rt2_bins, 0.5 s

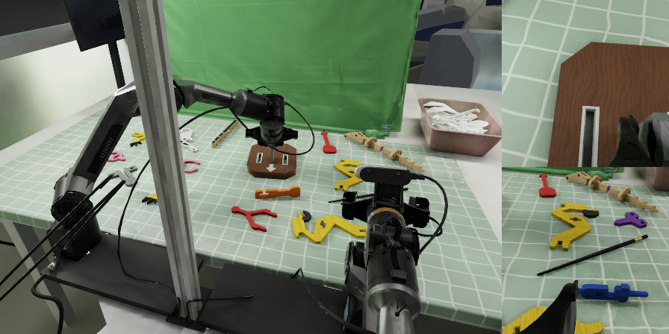R 176 -309 129, 94 -5 -34, -1 -99 12, 100. L 441 -15 82, 69 16 -71, 23 -97 0, 21. Camera -390 -207 531, 81 25 -54, 29 -96 0

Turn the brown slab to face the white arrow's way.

0 128 128 128 128 128 128 0 110 122 147 126 127 124 198
